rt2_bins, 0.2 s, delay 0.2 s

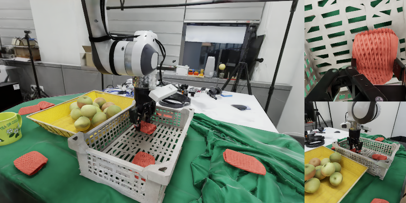R 569 -56 57, 2 0 -100, -98 17 -2, 59. Camera 93 -297 357, 86 38 -34, 42 -91 5

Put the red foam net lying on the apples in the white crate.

0 124 132 123 129 128 139 198
